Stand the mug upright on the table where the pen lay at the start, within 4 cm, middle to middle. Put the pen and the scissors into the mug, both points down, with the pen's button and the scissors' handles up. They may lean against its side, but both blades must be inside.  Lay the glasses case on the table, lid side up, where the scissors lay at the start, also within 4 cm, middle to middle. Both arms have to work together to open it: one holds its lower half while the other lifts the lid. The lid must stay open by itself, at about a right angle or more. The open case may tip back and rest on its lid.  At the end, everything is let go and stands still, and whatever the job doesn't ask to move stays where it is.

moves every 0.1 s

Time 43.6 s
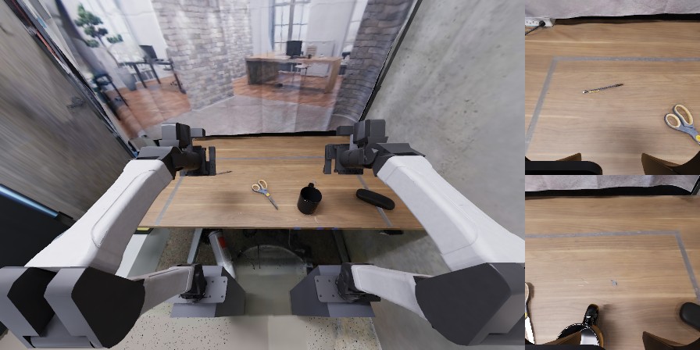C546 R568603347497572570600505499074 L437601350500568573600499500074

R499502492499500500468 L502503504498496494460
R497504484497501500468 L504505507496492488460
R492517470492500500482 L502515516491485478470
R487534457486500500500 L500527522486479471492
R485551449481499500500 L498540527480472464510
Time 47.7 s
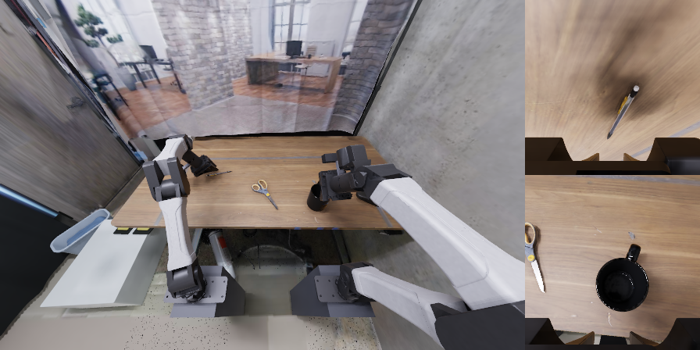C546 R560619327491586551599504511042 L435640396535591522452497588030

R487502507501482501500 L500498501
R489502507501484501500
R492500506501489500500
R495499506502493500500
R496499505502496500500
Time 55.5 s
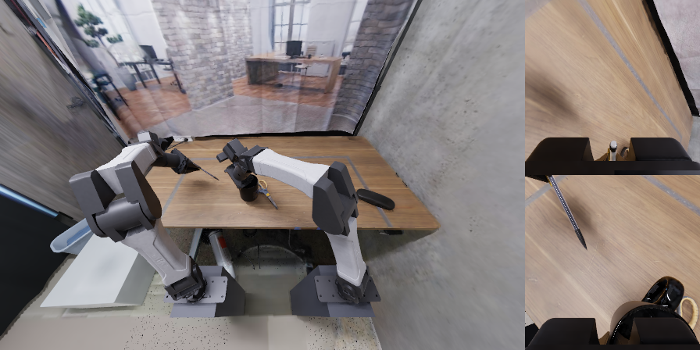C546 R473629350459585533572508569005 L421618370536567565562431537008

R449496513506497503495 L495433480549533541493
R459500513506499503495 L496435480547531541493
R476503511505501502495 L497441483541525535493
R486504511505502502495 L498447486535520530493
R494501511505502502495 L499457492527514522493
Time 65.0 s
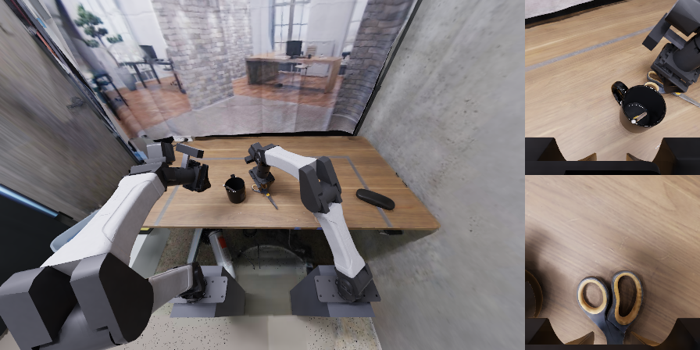C546 R502650365485597518587505549043 L436613346534567566589499455036

R505520494495501498500 L499500497499505502500
R505520494495501497500 L499497501501504501500
R505521494495501497500 L499495503502503500500
R505519494495501498500 L499495504502502500500
R505513495497501498500 L499495504
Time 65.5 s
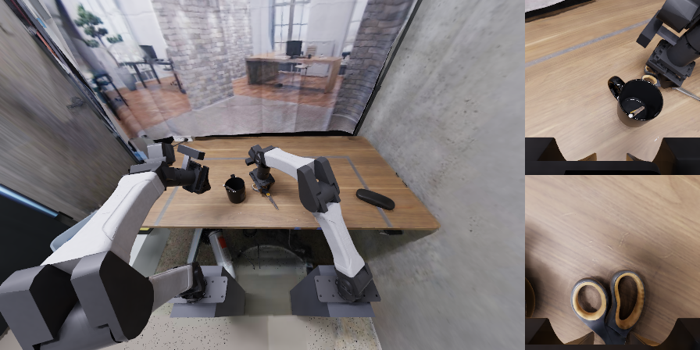C546 R502652364486598516587504548043 L436613345535569563588499453036

R502508496 L499496504
R502508496 L499498503
R502508496 L500499502
R502508496
R502508496
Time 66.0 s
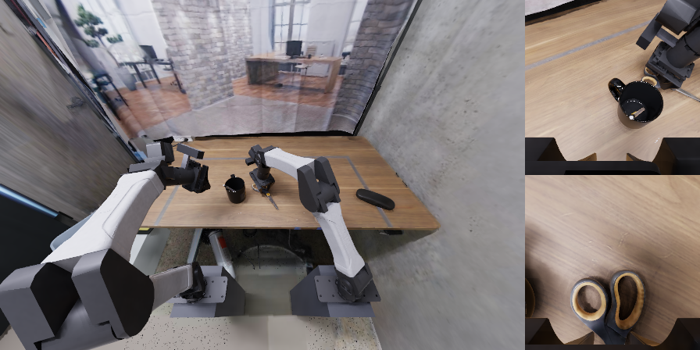C546 R502652364486598516588505548043 L435613346536568564588499452036

R502508496
R502508496
R502508496
R502508496
R502508496
R502508496498500499460
R502508496498500499460
R502509496497500499466
R503507496497500498484
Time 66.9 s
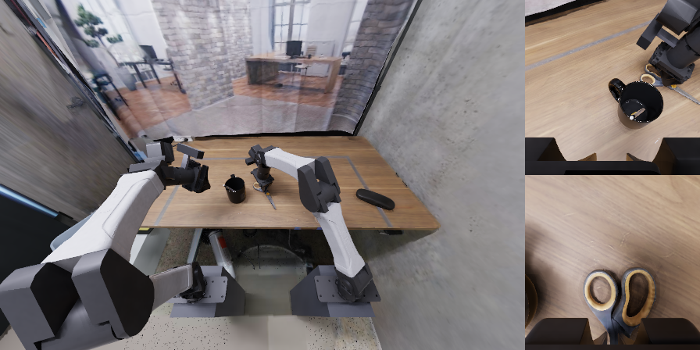C546 R502652364485598516588506548011 L435613346536568564588499452036

R503505496498500498490
R503505496498500498490
R504506497498500498490
R503495498500500499490
R503485498501500500490
R501475501503500501490
R499465503505499502490
R495447509511499506490
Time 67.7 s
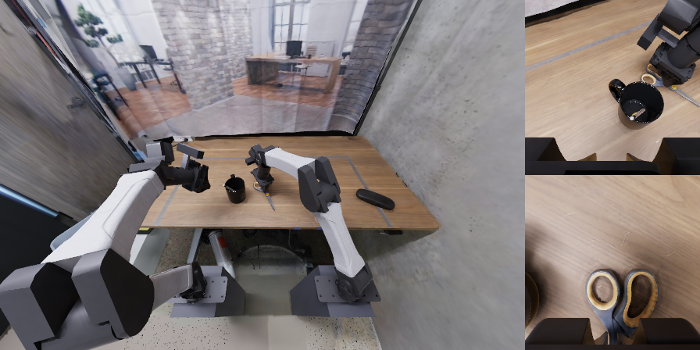C546 R502652363485598515587507548008 L435613346536568564588499452036

R491430515517498510491
R485407521527496517494
R480390527535494523500
R473382520543492527500
R500500500500500500500
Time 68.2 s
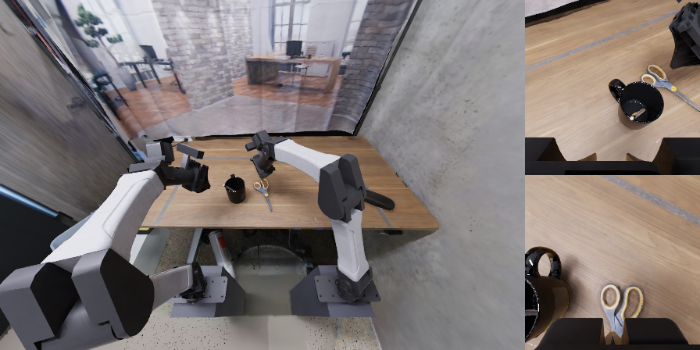C546 R499630367468587537585509552000 L435613346536568564588499452036

R500500500500500500500
R502516499495500496500
R506503489497500498500
R500479499503500502500
R496474504505499503500
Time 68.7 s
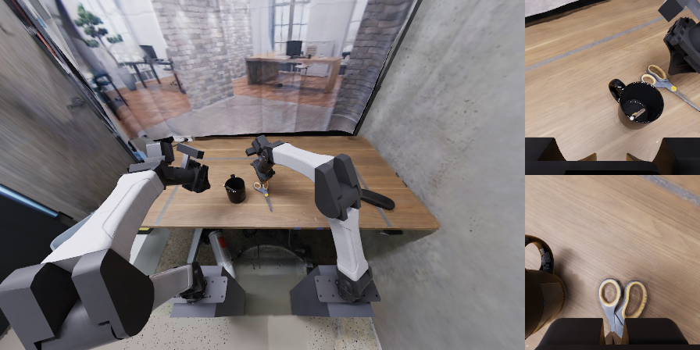C546 R500639365472591531585509551000 L435613346536568564588499452036

R497474504506499503500
R497474504506499503500
R497475504505500503500
R497476504505500503500
R497481504504500502500
R499489501
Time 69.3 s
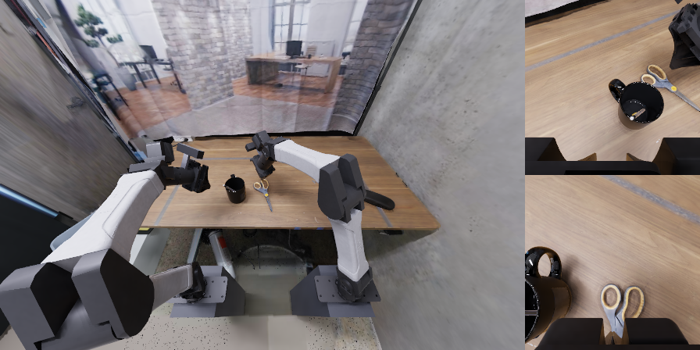C546 R499632367469588535585509552000 L435613346536568564588499452036

hold
R502505498
R502506498
R501506498
R501505499
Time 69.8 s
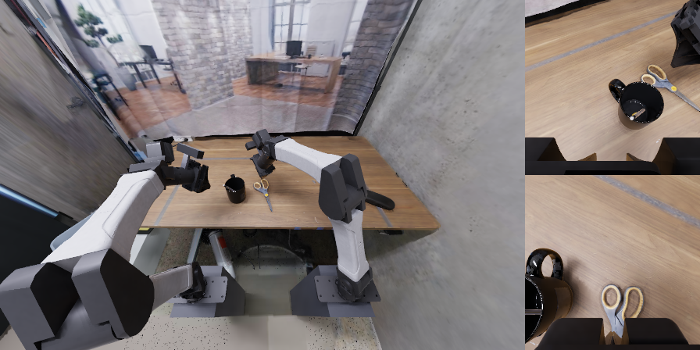C546 R499632367469588535585509552000 L435613346536568564588499452036

R501505500
R501505500
R500505500
R500505499
R500505500
R505507495496503498540
R509508491493507497540
R512520488488511494540
R512530487485515491523
R510539491484517490505
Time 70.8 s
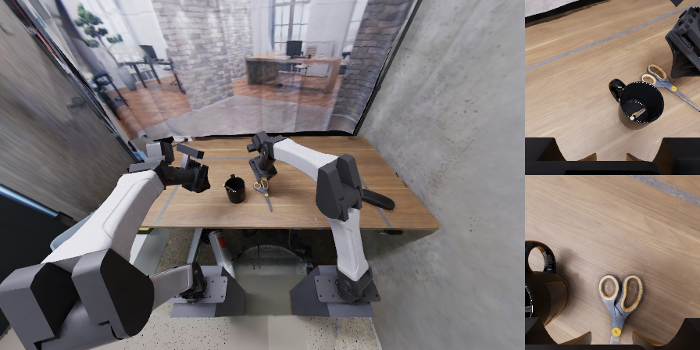C546 R501635364476593529590510543051 L435613346536568564588499452036

R509546493483518489500
R507543496486516491500
R504538499490513492500
R503529500495509495500
R502523501498506497500
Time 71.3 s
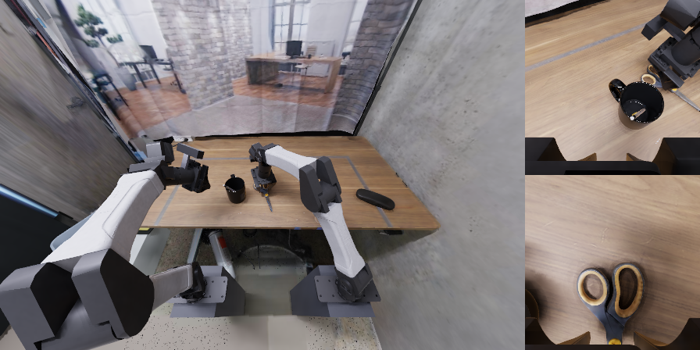C546 R502650362489598516596506528052 L435613346536568564588499452036

R502518502499504498500
R502519501499503498500
R502519501
R502519500
R502515500
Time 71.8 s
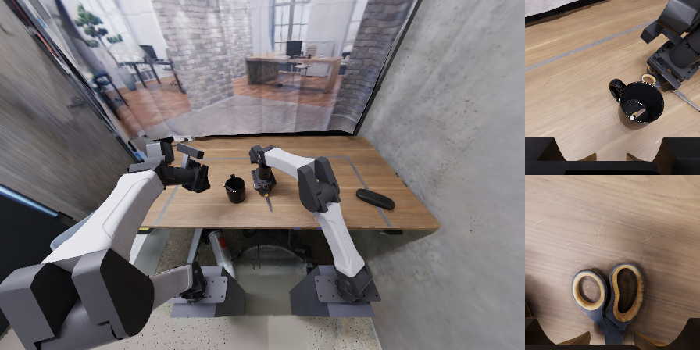C546 R502652362490598516596506526052 L435613346536568564588499452036

R501513501
R501511502
R501511502
R501511501
R501511501
R501510500
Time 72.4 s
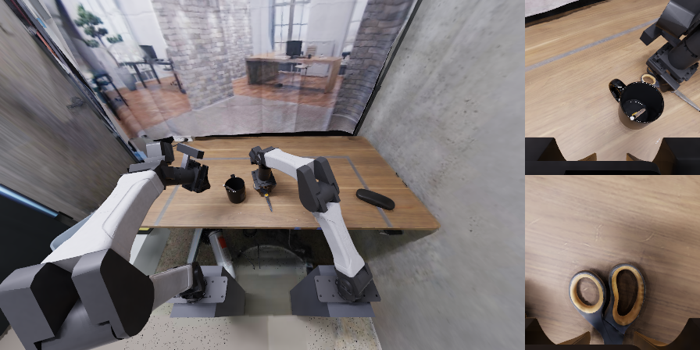C546 R502654362491598516597505525052 L435613346536568564588499452036

R501507500
R501503500
hold
hold
R500501500500500500460
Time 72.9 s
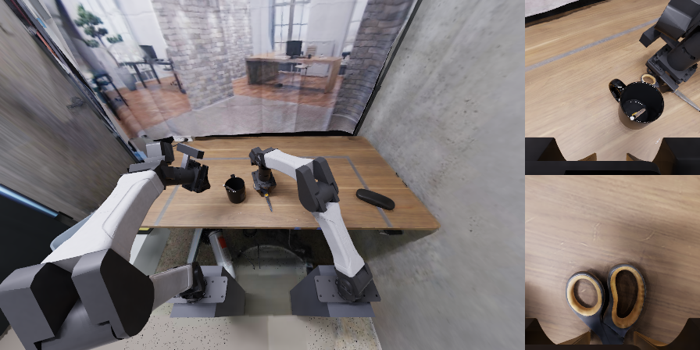C546 R502655362491598516597505525045 L435613346536568564588499452036

R500501500500500500460
R500501500500500500462
R501498500500500500471
R501499500500500500472
R501499499500500500472
R501488500501500501490
R502478501503500502490
R499468503505500503490
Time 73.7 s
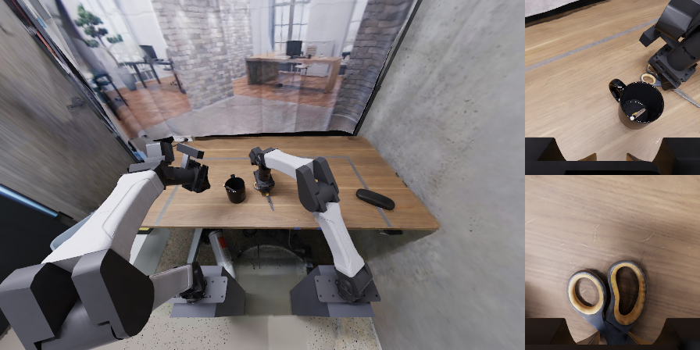C546 R502655362491598516597505524029 L435613346536568564588500452036

R496458505507499504490
R492441511513497508490
R488423517518495511490
R481402523528492517490
R476390527536488521490
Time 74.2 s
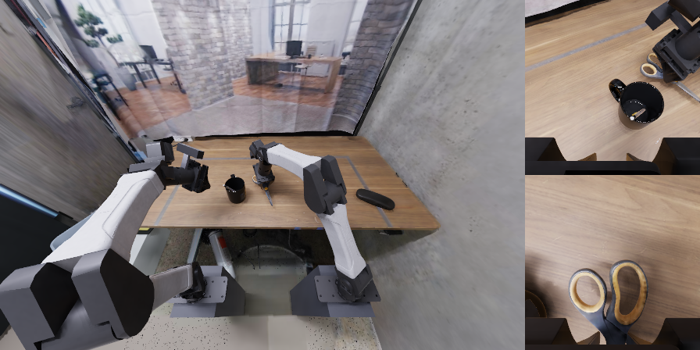C546 R501643365484595528596508528028 L435613346536568564588500452036

R470387519543485524490
R463388510546483525490
R452393495548481526490
R444395487550479527490
R442400480549480529490
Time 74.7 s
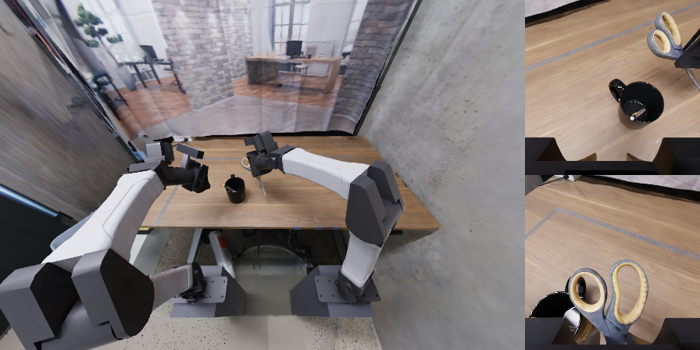C546 R490619362454566560585512551028 L435613346536568564588500452036

R443401476548480530490
R446411484544483528490
R448420491540484526490
R454431504533488522490
R461442512527490518490
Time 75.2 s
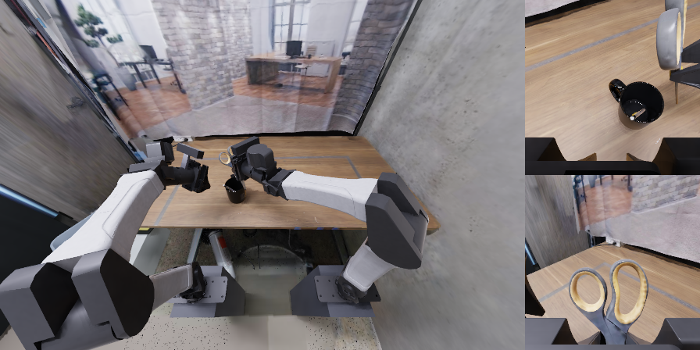C546 R471605357430526567570507571028 L435613346536568564588500452036

R470454515520493513490
R477462514515495509490
R485463509511496507490
R490462505510496506490
R493462502509497506490
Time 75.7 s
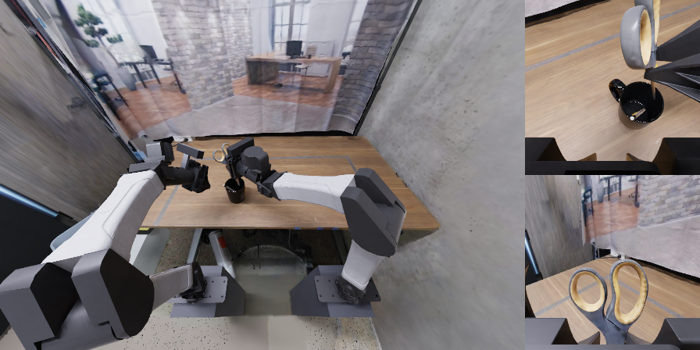C546 R465606362427518566568504574028 L435613346536568564588500452036

R494464501508497505490
R494466500507497505490
R494466501507497505490
R494466500507497505490
R494466501507497505490
R495470500506498505490
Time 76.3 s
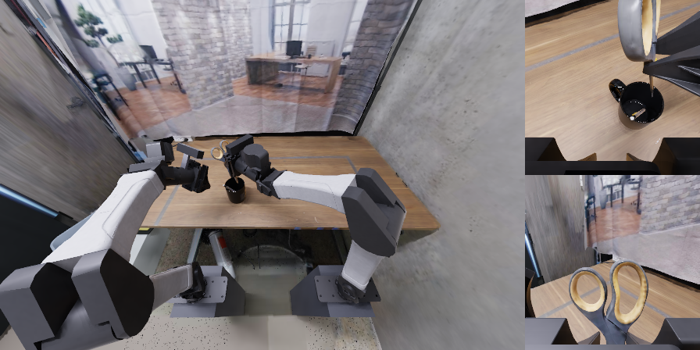C546 R464602362426514565566503575028 L435613346536568564588500452036

R498478500504499503490
R500488498502499502490
R502494498
R502495498
R502495498
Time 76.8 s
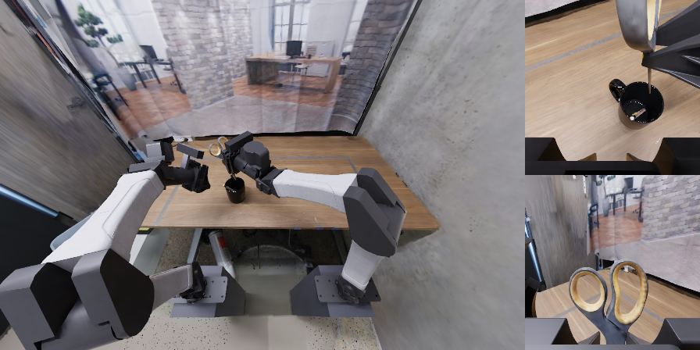C546 R463599362424511565565502576028 L435613346536568564588500452036

R502495498
R502496499
R502497499
hold
R500502500
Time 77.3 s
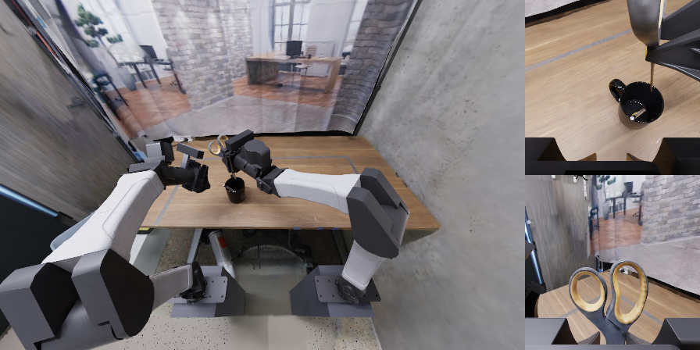C546 R463597362424510565565502576028 L435613346536568564588500452036

R500504500
R500504500
R500504500
R500504500
R500504500
R500504500
R500504500
R503494499502501502490
R506485498505501505490
R504500499505501505490
R501514499504501504490
R499535499502501502490
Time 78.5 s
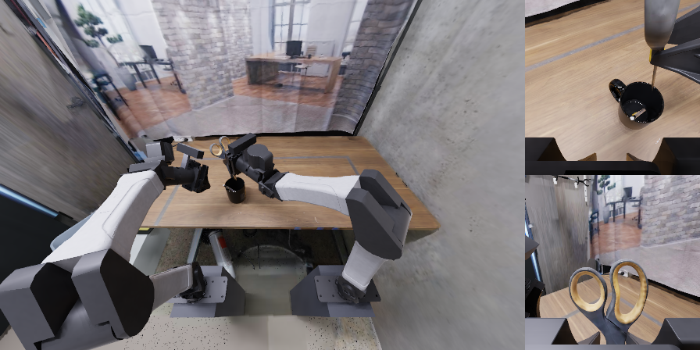C546 R464599361424506565565502576028 L435613346536568564588500452036

R497553500
R497562502499501499490
R496567501498501497490
R497558500498501497490
R498544499
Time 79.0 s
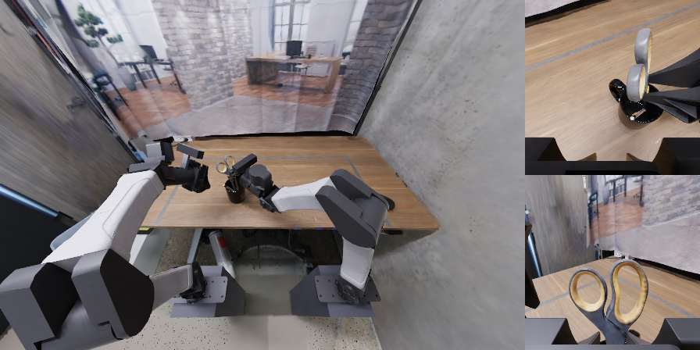C546 R465621360424511565565502576028 L435613346536568564588500452036

R498530500501501501490
R499523501
R498517501501501500490
R498514501
R499513501
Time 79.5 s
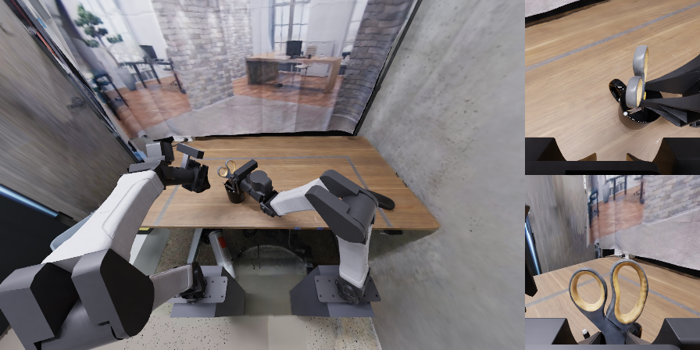C546 R465625360424509565565502576028 L435613346536568564588500452036

R499513500
R499515500
R499516500
R499516500
R500515500
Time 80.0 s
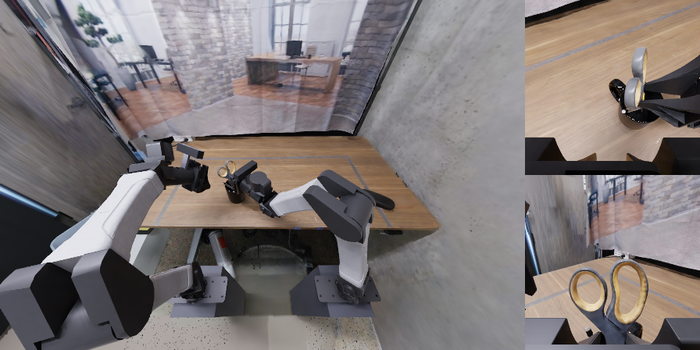C546 R465627360425509565565502576028 L435613346536568564588500452036

R501510500
R501504500
hold
R500498501
hold
